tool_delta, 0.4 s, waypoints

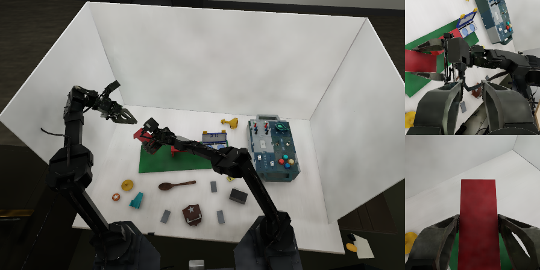R -261 914 610, -69 59 42, 57 7 82, 56. L -272 704 556, 73 69 -1, 62 -66 -43, 24. Camera 1059, 0 82 57, 100 -1 0

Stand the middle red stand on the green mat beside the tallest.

R480504518521483475459 L500500500500500500499
